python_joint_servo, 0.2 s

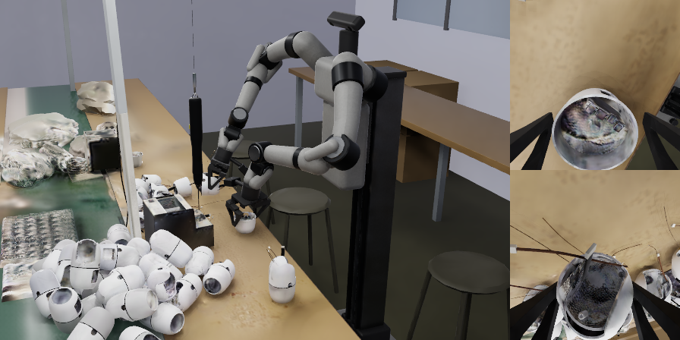R joints -44 72 -78 -116 -67 -1 -36, 376 -219 78, 42 6 -91, 34 91 22, 67. L joints -29 36 -64 -115 26 68 -9, 335 14 41, 9 -24 -97, -93 -37 1, 89. Camera 930 1692 857, -33 -88 -34, -94 35 0
right.servo_j([-0.769, 1.249, -1.367, -2.023, -1.176, -0.023, -0.625])
right.gripper.move(0.067)
left.servo_j([-0.511, 0.620, -1.122, -1.999, 0.459, 1.190, -0.152])
left.gripper.move(0.089)

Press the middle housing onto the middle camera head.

right.servo_j([-0.795, 1.270, -1.370, -2.056, -1.144, -0.032, -0.646])
right.gripper.move(0.057)
left.servo_j([-0.500, 0.644, -1.119, -2.019, 0.453, 1.158, -0.144])
left.gripper.move(0.090)
